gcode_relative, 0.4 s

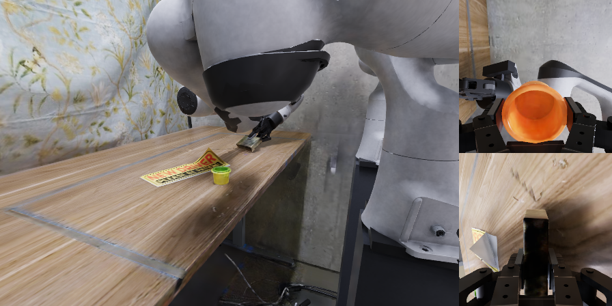R 469 -240 45, 40 74 -54, -26 -48 -84, 19. L 480 -100 217, 0 -100 -2, 0 -2 100, 54. Camera 119 753 254, 41 -88 -25, -91 -42 0

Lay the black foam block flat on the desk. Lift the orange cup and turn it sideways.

T1 G91 G1 X0.0 Y0.0 Z0.0 A0.0 B0.0 C0.0 S0.0
T2 G91 G1 X-0.1 Y-0.3 Z-0.2 A0.0 B0.0 C0.0 S13.9
